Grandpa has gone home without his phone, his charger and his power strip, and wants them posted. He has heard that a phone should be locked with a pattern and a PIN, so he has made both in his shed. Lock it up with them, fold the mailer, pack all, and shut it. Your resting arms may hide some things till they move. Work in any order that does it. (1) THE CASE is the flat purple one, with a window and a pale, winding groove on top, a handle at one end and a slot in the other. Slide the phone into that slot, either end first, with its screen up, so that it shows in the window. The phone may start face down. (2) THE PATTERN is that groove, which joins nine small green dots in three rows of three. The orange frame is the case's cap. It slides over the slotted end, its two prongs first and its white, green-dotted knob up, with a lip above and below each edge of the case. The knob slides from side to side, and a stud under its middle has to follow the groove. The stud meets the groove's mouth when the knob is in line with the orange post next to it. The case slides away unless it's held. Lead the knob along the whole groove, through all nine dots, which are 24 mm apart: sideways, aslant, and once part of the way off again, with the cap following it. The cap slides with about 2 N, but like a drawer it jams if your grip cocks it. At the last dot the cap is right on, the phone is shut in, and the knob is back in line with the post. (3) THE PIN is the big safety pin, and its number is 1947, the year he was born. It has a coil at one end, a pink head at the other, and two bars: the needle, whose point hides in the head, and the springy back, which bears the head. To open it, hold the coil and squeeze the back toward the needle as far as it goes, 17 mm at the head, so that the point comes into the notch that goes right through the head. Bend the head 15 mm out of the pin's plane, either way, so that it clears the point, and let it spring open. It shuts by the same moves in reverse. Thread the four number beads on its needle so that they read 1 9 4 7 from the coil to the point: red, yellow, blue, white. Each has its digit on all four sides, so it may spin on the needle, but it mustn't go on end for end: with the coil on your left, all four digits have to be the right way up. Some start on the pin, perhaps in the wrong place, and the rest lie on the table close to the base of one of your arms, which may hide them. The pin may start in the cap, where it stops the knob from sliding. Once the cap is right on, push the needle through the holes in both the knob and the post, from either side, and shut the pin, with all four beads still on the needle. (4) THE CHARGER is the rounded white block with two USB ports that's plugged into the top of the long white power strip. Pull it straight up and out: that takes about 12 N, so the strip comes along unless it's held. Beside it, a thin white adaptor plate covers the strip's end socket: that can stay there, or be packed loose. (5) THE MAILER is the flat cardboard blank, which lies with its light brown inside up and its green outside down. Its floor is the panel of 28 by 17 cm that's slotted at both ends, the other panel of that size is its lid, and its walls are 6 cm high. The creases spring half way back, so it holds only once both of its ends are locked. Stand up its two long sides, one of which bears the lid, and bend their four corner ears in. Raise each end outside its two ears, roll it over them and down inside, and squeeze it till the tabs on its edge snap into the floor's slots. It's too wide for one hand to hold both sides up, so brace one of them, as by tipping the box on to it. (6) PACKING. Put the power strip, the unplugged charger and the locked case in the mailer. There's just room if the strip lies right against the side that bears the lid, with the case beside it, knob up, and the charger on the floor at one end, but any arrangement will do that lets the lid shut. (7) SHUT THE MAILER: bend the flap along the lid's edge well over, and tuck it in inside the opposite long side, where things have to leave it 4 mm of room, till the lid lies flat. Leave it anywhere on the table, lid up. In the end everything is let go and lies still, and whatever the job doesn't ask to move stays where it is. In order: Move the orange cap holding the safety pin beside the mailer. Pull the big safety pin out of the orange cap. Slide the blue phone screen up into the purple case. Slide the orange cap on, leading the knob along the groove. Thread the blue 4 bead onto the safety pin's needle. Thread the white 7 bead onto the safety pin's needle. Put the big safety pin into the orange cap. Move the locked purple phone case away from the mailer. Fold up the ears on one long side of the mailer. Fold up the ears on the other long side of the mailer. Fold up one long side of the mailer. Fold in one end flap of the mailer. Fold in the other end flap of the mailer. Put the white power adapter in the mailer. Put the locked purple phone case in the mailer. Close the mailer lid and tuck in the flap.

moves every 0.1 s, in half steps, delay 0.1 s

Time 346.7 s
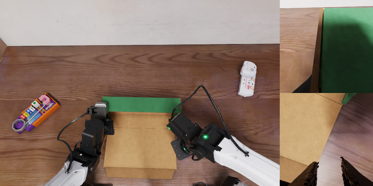C561 R541685293494598520592498540031 L467680329505544590600499495009

R490490500497494500500 L494504505
R490490500497494500500 L494504505
R493492500497494500500 L494504505
R493492500497494500500 L494504505
R492492499497494500500 L494504505
R492492499 L494504505
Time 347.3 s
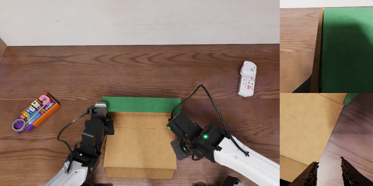C561 R540685293493598520592498540031 L467680329505544590600499495009

R492492499 L494504505
R493492500 L494504505
R493492500 L494504505
R494494499 L494504505
R494494499 L494504505
R496496498 L494504505
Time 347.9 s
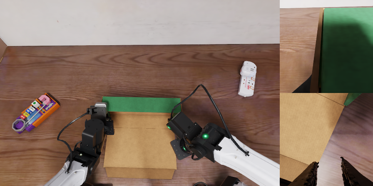C561 R540685294493598520591498541031 L467680329505544590600499495009

R494494499 L494504505
R494496499 L494504505
R494496499 L494504505
R496496498 L494504505
R497496500 L494504505
R496496501 L494504505
R494496499 L494504505
R494496499 L494504505
R487494499 L501494509482498503493
R480494500 L511484512467498502493
R474494499 L513476518461498501493
R470496497 L515476524462498503493
